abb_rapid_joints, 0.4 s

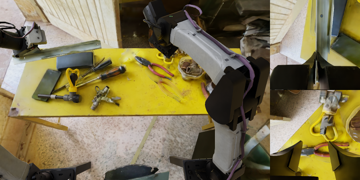R joints 23 131 118 -54 35 65, 508 -169 101, 52 -40 -76, -72 -68 -14, 66. L joints 13 123 111 -58 31 92, 495 368 122, 40 -43 -81, -92 -19 -35, 2. Camera 96 -5 613, 38 -4 -92, -5 -100 3
T_ROB_R: MoveAbsJ [23.4,131.0,117.7,-53.8,34.7,65.3], vmax, fine, tool0;
T_ROB_R: g_MoveTo 65.6;
T_ROB_L: MoveAbsJ [13.3,122.7,110.6,-58.3,30.6,91.7], vmax, fine, tool0;
T_ROB_L: g_MoveTo 1.9;

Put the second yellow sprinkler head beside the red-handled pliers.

T_ROB_R: MoveAbsJ [22.2,136.3,126.4,-66.5,41.5,81.9], vmax, fine, tool0;
T_ROB_R: g_MoveTo 65.9;
T_ROB_L: g_MoveTo 0.0;
